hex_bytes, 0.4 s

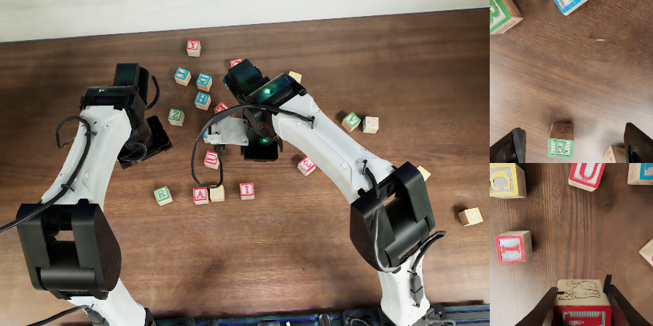R -15 793 318, -19 98 4, -3 -4 100, 30. L -236 801 312, -7 100 4, 88 4 47, 65. Camera 902, -3 94 34, 100 4 0

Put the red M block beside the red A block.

A4967F80D7EC81C7C6FFF95F7197F37DC7D9B8D5B9
